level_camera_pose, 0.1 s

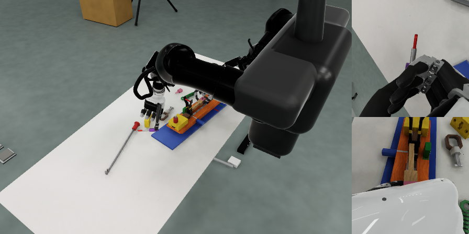R 115 785 1025, -40 71 -57, -83 -2 56, 21, tips -36 125 220, -31 162 204, -40 120 158, -60 125 150, -80 130 142. L -80 742 794, 9 80 -60, -11 60 79, 19, tips 36 127 221, 32 163 207, 41 123 159, 61 128 151, 82 134 144. Camera 841, 0 65 76, 100 0 0
R529696506460571443417498556021t500500500i500500500m500500500r500500500l500500500 L480685448509580440489560579019t500500500i500500500m500500500r500500500l500500500

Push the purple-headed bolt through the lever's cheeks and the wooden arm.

R528696506460571443417498556000 L480685448509580440489561579000
